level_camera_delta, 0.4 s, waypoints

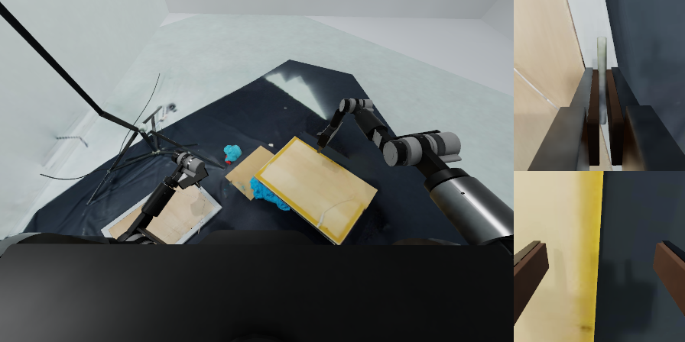R 376 796 623, 0 100 0, 64 0 77, 58. L -314 860 412, -2 100 5, 82 -1 57, 3. Base. Camera 929, 0 86 51, 100 0 0

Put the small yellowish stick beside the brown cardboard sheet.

R500501500500500500501 L575508535516500515497 B500500500
